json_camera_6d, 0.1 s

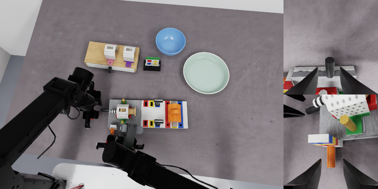R -103 161 704, -42 -25 87, 86 18 47, 31. L -165 57 732, 26 30 92, 3 -95 31, 30. Camera 763, 0 -31 -95
{"right": {"position": [-0.103, 0.161, 0.704], "rotation": [0.273, -0.951, -0.144, 0.864, 0.176, 0.472], "gripper": 0.031}, "left": {"position": [-0.165, 0.057, 0.732], "rotation": [-0.966, 0.055, 0.252, 0.026, -0.951, 0.307], "gripper": 0.030}}

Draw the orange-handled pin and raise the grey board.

{"right": {"position": [-0.106, 0.160, 0.708], "rotation": [0.273, -0.951, -0.147, 0.863, 0.175, 0.473], "gripper": 0.031}, "left": {"position": [-0.163, 0.057, 0.736], "rotation": [-0.966, 0.060, 0.251, 0.022, -0.951, 0.309], "gripper": 0.030}}
